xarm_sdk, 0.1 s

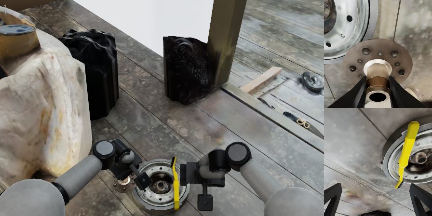R 435 -124 153, 28 1 -96, 1 100 1, 89. L 475 130 115, 9 11 -99, -72 70 1, 29. Camera -81 10 969, 73 -1 -69, 1 -100 2
right.set_servo_cartesian([435.5, -123.9, 152.7, 179.4, 16.4, 179.5])
right.set_gripper_position(843)
left.set_servo_cartesian([474.8, 130.1, 115.5, 179.4, 8.3, -134.4])
left.set_gripper_position(271)

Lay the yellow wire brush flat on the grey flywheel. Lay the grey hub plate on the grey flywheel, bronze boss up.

right.set_servo_cartesian([425.4, -177.0, 164.0, 179.7, 15.8, 179.8])
right.set_gripper_position(845)
left.set_servo_cartesian([492.0, 63.4, 110.1, 179.8, 8.2, -134.7])
left.set_gripper_position(0)
